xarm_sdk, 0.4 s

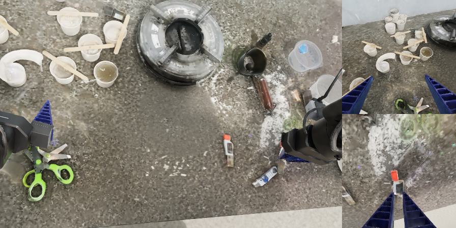R 242 -277 43, 0 -1 -100, -34 -94 1, 17. L 345 318 178, 79 -22 -57, -27 -96 -1, 103. Camera 155 195 717, 27 -26 -93, -7 -97 25
right.set_servo_cartesian([241.6, -277.5, 42.7, 179.6, 0.1, -20.1])
right.set_gripper_position(142)
left.set_servo_cartesian([345.5, 317.8, 177.8, -179.4, -55.6, -16.3])
left.set_gripper_position(850)

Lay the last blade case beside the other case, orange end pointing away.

right.set_servo_cartesian([258.4, -164.5, 31.1, 180.0, 0.3, -6.7])
right.set_gripper_position(17)
